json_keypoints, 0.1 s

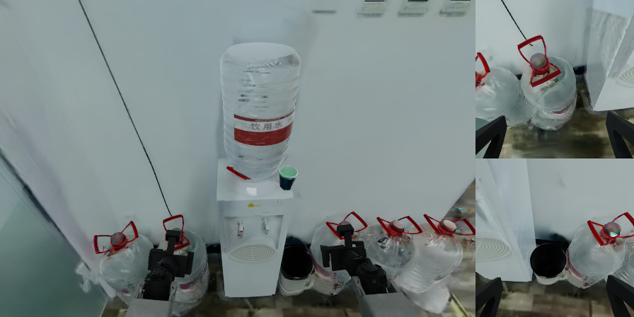R 613 -270 788, 83 3 -56, 9 -99 7, 89. L 595 279 779, 79 6 -61, -4 -99 -15, 89. Base. Camera 155 60 1521, 80 0 -61, 0 -100 -1
{"right": {"points": [513.0, -274.6, 854.7, 607.7, -216.2, 783.9, 617.3, -324.8, 791.7]}, "left": {"points": [500.5, 271.6, 851.9, 593.3, 225.2, 770.6, 597.7, 332.9, 787.3]}, "base": [0.0, 0.0, 0.000]}

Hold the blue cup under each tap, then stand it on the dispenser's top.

{"right": {"points": [526.8, -275.4, 862.3, 621.0, -205.8, 801.8, 639.7, -313.3, 805.9]}}
